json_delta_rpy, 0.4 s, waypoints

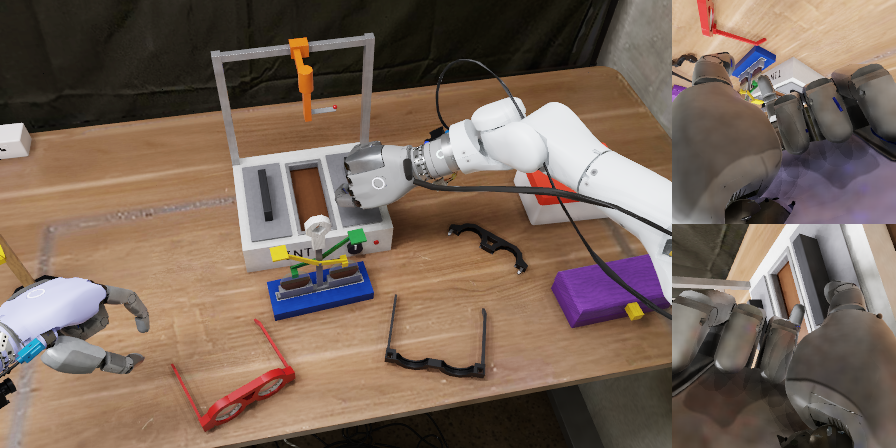R 693 -89 105, 78 8 -62, 1 -99 -12, 30, tips -63 -140 230, -59 -179 231, -30 -142 132, -9 -144 128, 10 -152 121. L 430 261 189, -8 -41 -91, 98 -19 0, 31, tips -56 152 215, -55 192 217, -25 158 120, -4 160 116, 15 165 107. Camera 37 98 885, 59 -13 -79, -22 -98 0

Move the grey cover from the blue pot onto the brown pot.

{"right": {"position": {"x": -16.5, "y": -21.4, "z": 30.5}, "rotation": {"roll": 9.3, "pitch": 17.7, "yaw": -14.3}, "grip": 0.34, "thumb": {"thumb_x": 0.1, "thumb_y": -0.2, "thumb_z": 0.0}}, "left": {"position": {"x": 69.1, "y": -51.8, "z": -20.9}, "rotation": {"roll": 13.7, "pitch": -12.0, "yaw": -17.2}, "grip": 0.35, "thumb": {"thumb_x": 0.1, "thumb_y": 0.2, "thumb_z": 0.0}, "index": {"index_x": 0.1, "index_y": -0.2, "index_z": 0.0}}}
